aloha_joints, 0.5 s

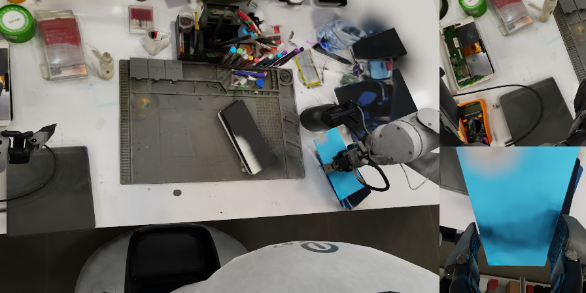R joints -12 -16 -13 -111 -10 21 62, 295 -336 73, -1 0 -100, 36 -93 0, 76. L joints 110 -79 -121 -133 52 -30 -62, 351 345 225, 76 -22 -61, -28 -96 0, 120. Camera 154 199 856, 22 -28 -93, -6 -96 28
[1.919, -1.384, -2.114, -2.316, 0.907, -0.518, -1.076, 1.00, -0.205, -0.274, -0.225, -1.944, -0.168, 0.364, 1.087, 0.63]

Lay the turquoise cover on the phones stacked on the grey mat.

[1.919, -1.384, -2.114, -2.316, 0.907, -0.518, -1.076, 1.00, -0.252, -0.453, -0.143, -1.912, -0.175, 0.490, 1.148, 0.49]
